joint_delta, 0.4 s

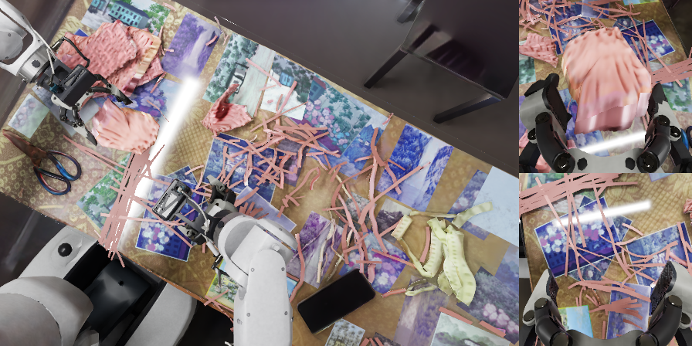R joints -35 -42 32 -92 -21 -54 57, 395 -120 131, -8 62 -78, 100 3 -8, 113. L joints -18 -63 70 -72 28 -36 54, 426 115 149, -6 -88 -47, -100 3 7, 94. Camera 493 -207 879, 4 3 -100, 59 -81 0

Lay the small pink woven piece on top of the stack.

R508521486502499492476501 L496606521424408607459494
